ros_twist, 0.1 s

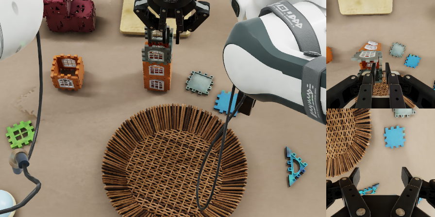R 463 -142 121, 0 0 -100, 91 -42 0, 72. L 571 9 150, 0 0 -100, -5 -100 0, 22. Camera -7 2 867, 50 2 -86, 4 -100 0

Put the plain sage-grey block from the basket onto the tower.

right_twist: {linear: {x: 0.000, y: 0.000, z: 0.000}, angular: {x: 0.00, y: 0.00, z: 0.00}}
right_gripper: {position: 0.072}
left_twist: {linear: {x: -0.001, y: 0.000, z: 0.032}, angular: {x: 0.00, y: 0.00, z: 0.00}}
left_gripper: {position: 0.022}
